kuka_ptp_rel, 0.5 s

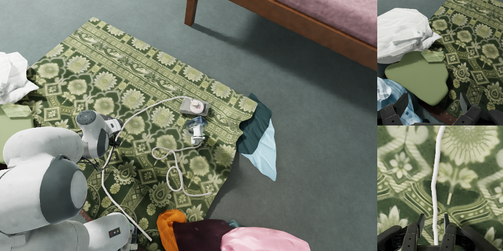R joints 18 7 -10 -155 3 162 22, 404 -183 43, 0 -1 -100, -32 -95 1, 39. L joints 7 -64 4 -161 -3 126 10, 353 275 396, 50 -2 -87, -1 -100 1, 89. Camera 103 -461 1050, 38 -13 -92, -5 -99 12

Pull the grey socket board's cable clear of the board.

R: PTP_REL {A1 -0.80, A2 2.09, A3 1.13, A4 0.08, A5 2.59, A6 2.01, A7 -2.66}
R: GRIP(35.1)
